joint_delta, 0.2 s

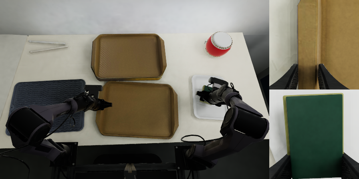R joints -31 102 -44 9 26 -13, 291 -419 57, 21 -6 -98, -31 -95 0, 56. L joints -35 95 -35 10 19 -41, 243 160 39, 24 -10 -96, -2 -99 10, 27. Camera -12 -13 942, 36 -1 -93, 3 -100 2

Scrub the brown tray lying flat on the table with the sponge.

R569467511505515464459 L500506501502494498473
